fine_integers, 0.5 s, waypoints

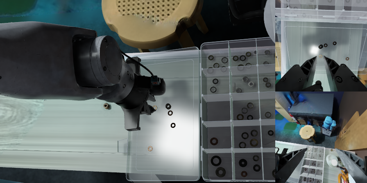R 454 -191 297, 54 11 -83, 15 -99 -4, 82. L 366 63 31, 1 -15 -99, -100 -9 0, 19. Camera 152 -187 866, 27 31 -91, 9 -95 -29
45354,-19093,29658,-29272,-1995,-8815,8191,36556,6311,3086,22341,-20483,1651,1896

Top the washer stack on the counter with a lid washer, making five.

45354,-19093,29658,-29272,-1994,-8815,8191,36524,6049,2288,22316,-20441,1678,1990
